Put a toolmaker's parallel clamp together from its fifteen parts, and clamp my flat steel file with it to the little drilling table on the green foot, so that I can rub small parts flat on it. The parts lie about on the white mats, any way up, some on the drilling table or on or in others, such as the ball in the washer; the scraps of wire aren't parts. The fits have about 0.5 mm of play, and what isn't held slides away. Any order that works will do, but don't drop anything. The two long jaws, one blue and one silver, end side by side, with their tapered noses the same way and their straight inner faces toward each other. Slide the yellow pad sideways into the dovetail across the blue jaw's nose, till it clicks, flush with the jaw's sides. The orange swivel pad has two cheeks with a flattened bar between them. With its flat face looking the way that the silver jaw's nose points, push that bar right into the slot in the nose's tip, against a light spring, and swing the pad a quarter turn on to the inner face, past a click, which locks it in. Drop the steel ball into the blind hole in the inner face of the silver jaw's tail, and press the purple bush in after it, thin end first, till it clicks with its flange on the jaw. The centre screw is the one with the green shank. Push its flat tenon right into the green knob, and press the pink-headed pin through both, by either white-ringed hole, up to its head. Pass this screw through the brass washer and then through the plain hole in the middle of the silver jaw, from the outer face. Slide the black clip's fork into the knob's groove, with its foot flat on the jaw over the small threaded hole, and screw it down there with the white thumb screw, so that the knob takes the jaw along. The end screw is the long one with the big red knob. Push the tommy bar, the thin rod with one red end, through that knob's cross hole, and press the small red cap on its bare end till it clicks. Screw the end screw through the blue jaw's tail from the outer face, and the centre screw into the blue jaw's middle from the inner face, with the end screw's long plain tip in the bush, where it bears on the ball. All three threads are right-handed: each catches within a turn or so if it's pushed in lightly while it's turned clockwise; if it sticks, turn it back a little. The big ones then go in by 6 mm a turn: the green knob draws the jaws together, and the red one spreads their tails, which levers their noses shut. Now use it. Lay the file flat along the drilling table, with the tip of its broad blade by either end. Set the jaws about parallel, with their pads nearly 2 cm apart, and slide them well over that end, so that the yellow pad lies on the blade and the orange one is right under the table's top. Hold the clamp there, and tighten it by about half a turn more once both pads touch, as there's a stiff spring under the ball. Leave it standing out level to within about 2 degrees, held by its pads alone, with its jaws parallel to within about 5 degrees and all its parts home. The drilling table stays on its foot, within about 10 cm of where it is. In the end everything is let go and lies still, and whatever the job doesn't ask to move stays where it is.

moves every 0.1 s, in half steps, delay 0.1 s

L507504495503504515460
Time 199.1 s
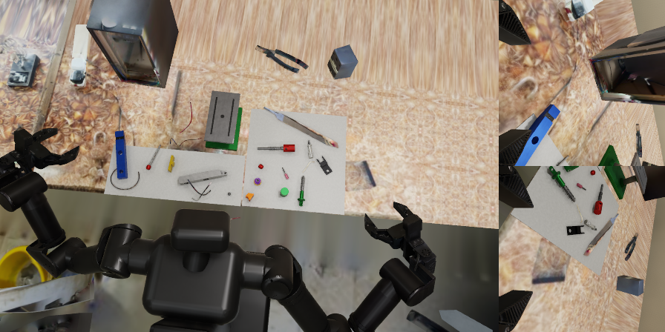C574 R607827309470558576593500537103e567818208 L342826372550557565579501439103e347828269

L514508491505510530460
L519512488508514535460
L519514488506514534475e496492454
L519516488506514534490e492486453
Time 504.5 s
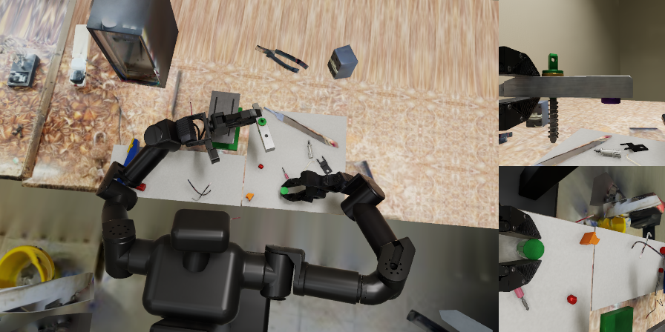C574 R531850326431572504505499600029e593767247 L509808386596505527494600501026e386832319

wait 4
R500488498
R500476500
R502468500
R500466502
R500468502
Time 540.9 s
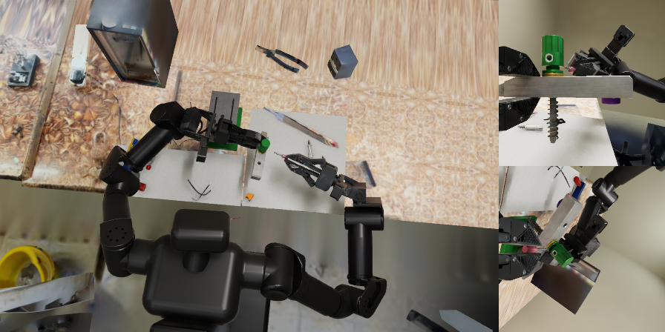C574 R529803345412506547538448577009e579821233 L512811360595519476478596486026e391820330

R493496503 L500498492498504502490
R495496503502498498491 L501500494
R493496503 L501500496498502502490
R495498503 L501498496
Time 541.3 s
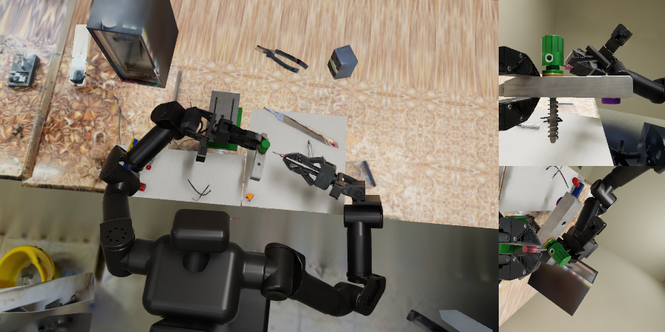C574 R528802345411505546536448577009e579822234 L512811359595519475476596485026e391820330

hold
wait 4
R498500502
R495498503502500502491
R491498502
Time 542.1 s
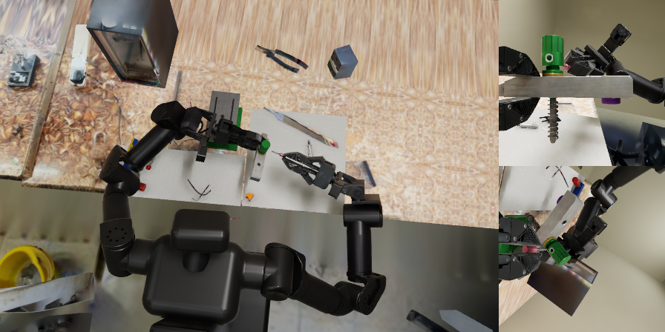C574 R527802346411505546536447577009e580822235 L512811358595519474476596484026e391819330

R491498502
R494498501
R494500501
R493500503
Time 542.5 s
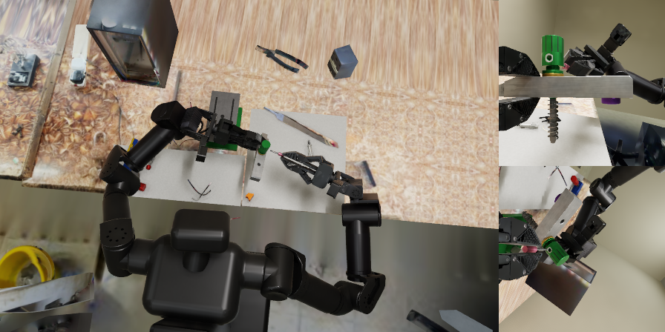C574 R526802346411504546537447577009e579822235 L512811358595519474476596484026e391819330

R491498502
R494498501
hold
hold
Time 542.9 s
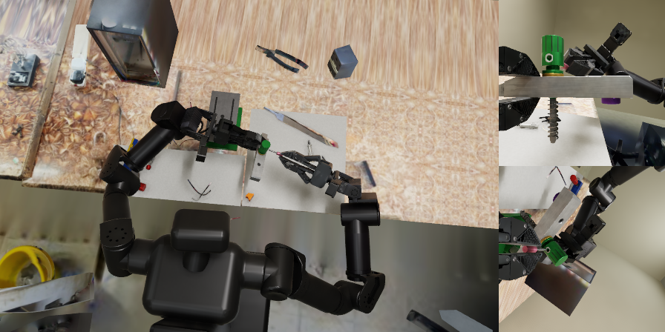C574 R525802346411504546537447577009e580822235 L512811358595519474476596484026e391819330

hold
R500500500500502500491
R500498498498504498491
R498498500
R494498501
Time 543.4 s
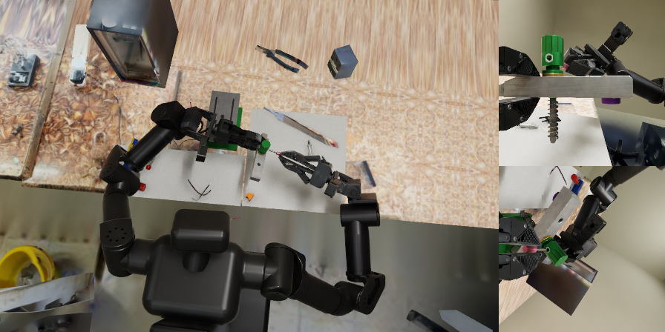C574 R525801346412505547537447576009e580822235 L512811358595519474476596484026e391819330

R494500501
R494500501
R493500503
R494500501
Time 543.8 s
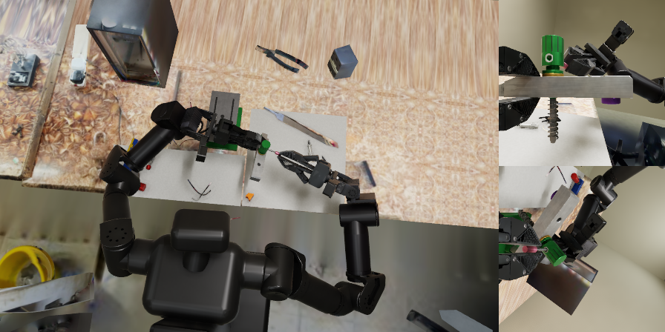C574 R524801347412505547538447576009e580822235 L512811358595519474476596484026e391819330

R494500501
R493500503
R494500501
R494500501
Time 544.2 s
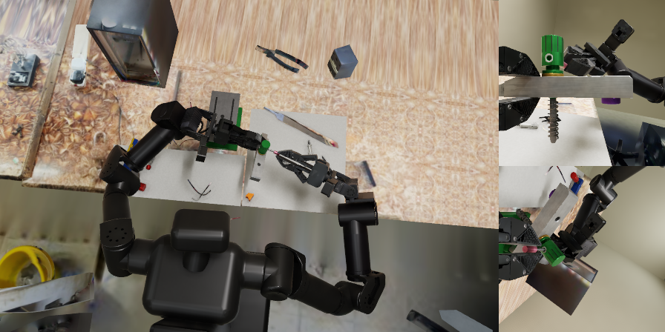C574 R522801347412505547538447576009e580821235 L512811358595520474476596484026e391819330

R493500503
R493500503
R494500501
R491500502
